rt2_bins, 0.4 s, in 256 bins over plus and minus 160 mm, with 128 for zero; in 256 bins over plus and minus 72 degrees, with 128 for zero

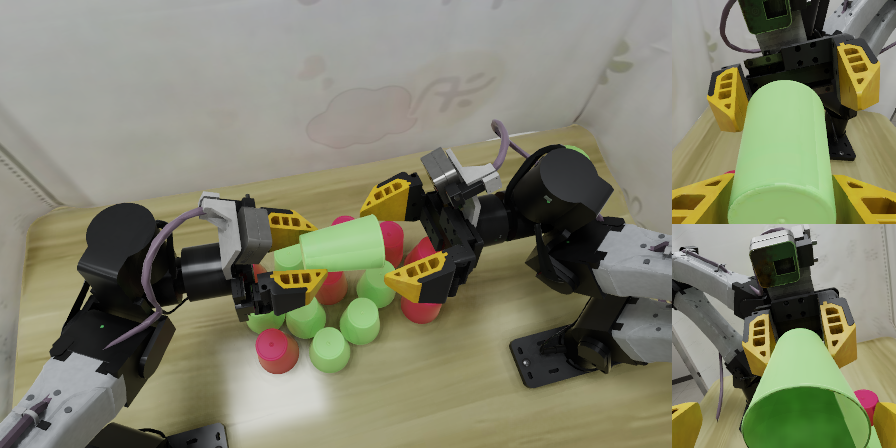R 154 -33 236, 1 100 6, 95 1 -31, 86. L 164 43 229, -5 -99 -9, -99 4 12, 45. Camera -5 61 713, 37 -10 -92, -25 -97 0

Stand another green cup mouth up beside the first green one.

0 128 130 127 128 129 128 18 128 128 128 128 128 128 160
